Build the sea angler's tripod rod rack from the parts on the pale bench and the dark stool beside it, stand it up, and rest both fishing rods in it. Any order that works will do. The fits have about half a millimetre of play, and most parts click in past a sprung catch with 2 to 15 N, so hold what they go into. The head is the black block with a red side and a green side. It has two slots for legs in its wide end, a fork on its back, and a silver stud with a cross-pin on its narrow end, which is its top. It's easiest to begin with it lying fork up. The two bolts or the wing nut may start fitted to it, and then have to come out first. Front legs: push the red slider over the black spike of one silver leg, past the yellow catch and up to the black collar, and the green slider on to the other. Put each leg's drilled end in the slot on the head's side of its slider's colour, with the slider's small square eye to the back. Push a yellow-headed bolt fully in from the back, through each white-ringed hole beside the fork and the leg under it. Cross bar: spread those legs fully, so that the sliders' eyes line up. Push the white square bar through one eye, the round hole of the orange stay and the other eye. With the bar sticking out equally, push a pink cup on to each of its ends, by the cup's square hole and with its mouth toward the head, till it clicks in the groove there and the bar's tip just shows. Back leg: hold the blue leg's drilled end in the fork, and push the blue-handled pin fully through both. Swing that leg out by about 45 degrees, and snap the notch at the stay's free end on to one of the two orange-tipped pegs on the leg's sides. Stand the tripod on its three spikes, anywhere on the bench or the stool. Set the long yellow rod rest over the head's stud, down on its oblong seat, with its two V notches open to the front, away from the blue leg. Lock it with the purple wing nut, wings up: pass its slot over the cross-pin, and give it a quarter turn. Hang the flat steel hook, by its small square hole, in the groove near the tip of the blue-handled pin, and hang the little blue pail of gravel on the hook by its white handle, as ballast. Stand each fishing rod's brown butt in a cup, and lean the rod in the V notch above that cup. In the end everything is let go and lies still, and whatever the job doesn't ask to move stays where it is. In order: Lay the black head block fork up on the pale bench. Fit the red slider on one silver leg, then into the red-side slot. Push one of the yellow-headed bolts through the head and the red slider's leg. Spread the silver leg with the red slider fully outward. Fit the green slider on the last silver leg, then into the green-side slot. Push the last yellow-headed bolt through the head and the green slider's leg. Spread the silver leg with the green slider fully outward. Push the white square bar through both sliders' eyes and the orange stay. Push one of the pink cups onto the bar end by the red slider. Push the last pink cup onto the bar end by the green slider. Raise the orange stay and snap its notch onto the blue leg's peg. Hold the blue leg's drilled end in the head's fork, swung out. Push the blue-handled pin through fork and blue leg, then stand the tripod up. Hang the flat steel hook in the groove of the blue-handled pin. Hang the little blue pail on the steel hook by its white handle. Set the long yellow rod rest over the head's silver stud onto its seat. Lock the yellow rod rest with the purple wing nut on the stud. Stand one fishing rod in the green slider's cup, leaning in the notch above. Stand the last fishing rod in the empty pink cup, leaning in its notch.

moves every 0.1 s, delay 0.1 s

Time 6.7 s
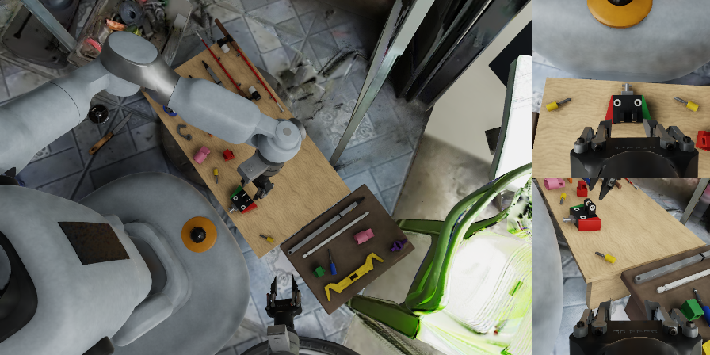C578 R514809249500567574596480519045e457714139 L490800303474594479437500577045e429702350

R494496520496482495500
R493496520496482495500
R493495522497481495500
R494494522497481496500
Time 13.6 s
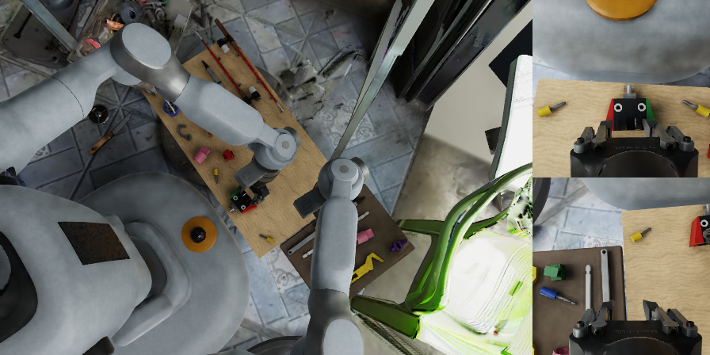C578 R534799283490598485444507583040e527694211 L488809300474594478437500577044e437693351

R516516490505499498500 L500500502500500500460
R511514490504499499500e505490491 L500500502500500500468
R510511491503499499500e507485495 L500500502500500500474
R514508490501498497500 L500500501500500500474e503495500
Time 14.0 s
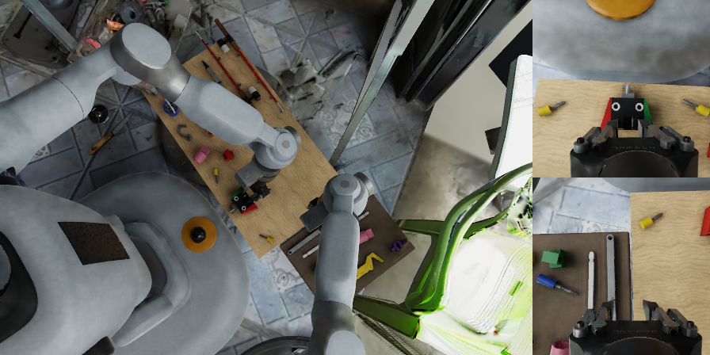C578 R538805282491599493442501582040e528693207 L488809300474594478437501577027e437692351

R513507491 L500500502500500500474e504495500
R509507492501500499500
R509508492502500499500e505489498
R509508491e506486499
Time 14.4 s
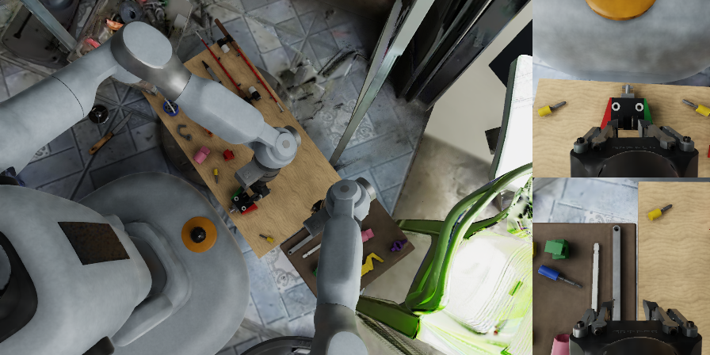C578 R540807282492600497441497581040e529691207 L488809300474594478437501577027e438691352

R511505491500499497500
R509503494
R504502493e502496499
R504502493e502496501
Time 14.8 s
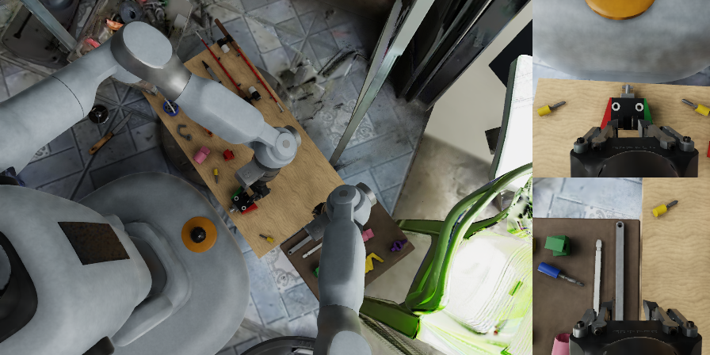C578 R541808282494600498441498580040e530688207 L488809301474594478437501577027e438691352

R506501494
R505500495
R504500495
R504501495
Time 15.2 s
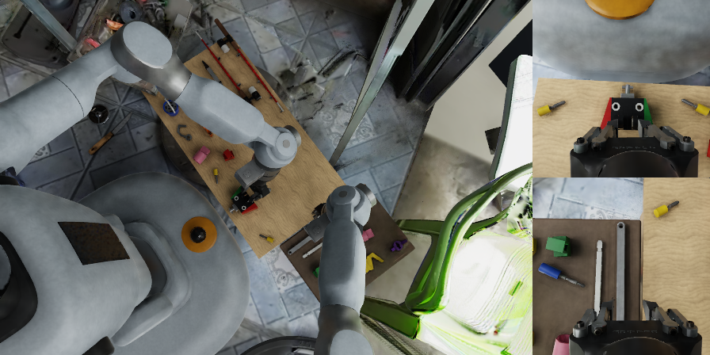C578 R541808281494600498440498580040e530687207 L488809301474594478437501577027e437691352

R505501495
R505501495
R505501494
R505501494
R505501495
R505501495
R505501494
R505501494
R505501495
R505501495
R505501494
R505501494
R505501495
R505501495
R505501494
R505501494
R505501495
R505501495
R505501494
R505501494
R505501495 L501487500498499500490
R505501495 L502474500497497500490
R505501494 L507473501492493498490
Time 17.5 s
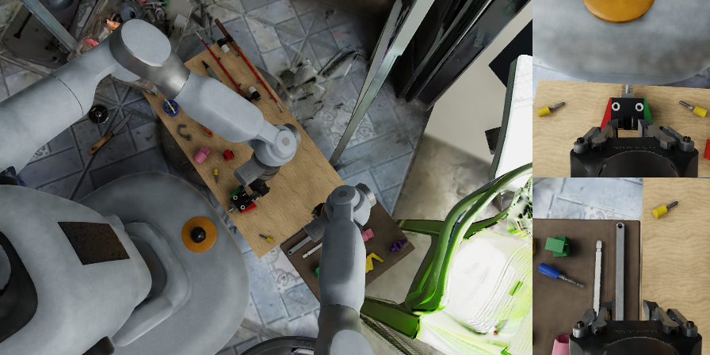C578 R541808281494600498440498580040e530687207 L488804302474593476435501576027e435690354

R505501494 L509480499488490498490
R505501495 L508486503486488498490
R505501495 L509487502485487498490
R505501494 L508487503486486499490
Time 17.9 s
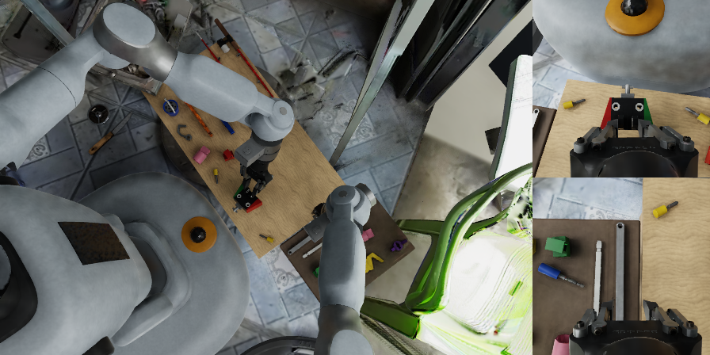C578 R541808281494600498440498580040e530687207 L491797302482587455424517563027e428688359

R505501494 L509487503487486499490
R505501495 L510487502486485498490
R505501495 L509488503486485498490
R505501494 L508489504487485499490
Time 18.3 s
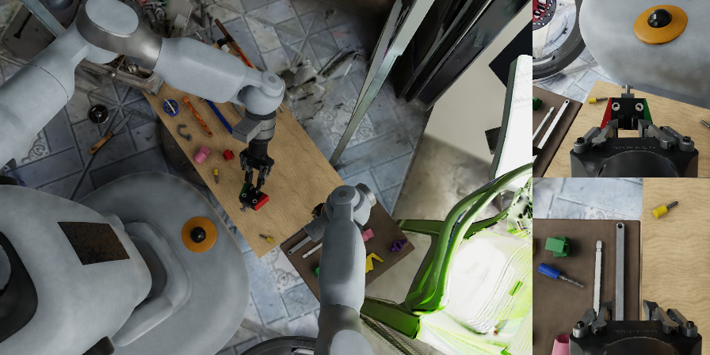C578 R541808281494600498440498580040e530687207 L495791304495577436414529542027e420690362

R505501494 L509488502487485499490
R505501495 L509488502488484499490e474515502
R505501495 L508489503488484499490e473517500
R505501494 L509488501487484499490
